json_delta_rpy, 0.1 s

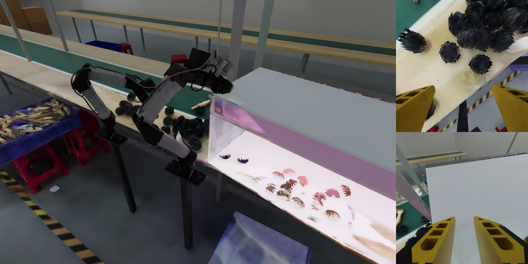R 183 -397 439, 75 -55 -38, -58 -81 3, 31. L 217 93 123, 32 -26 -91, -62 -78 0, 94. Camera -605 -729 825, 68 42 -60, 53 -85 0

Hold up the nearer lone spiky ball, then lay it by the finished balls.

{"right": {"position": {"x": -8.0, "y": -8.3, "z": -0.7}, "rotation": {"roll": -0.5, "pitch": -0.7, "yaw": -2.9}, "grip": 0.32}, "left": {"position": {"x": -5.6, "y": -9.5, "z": -8.1}, "rotation": {"roll": -0.2, "pitch": -0.3, "yaw": -1.6}}}
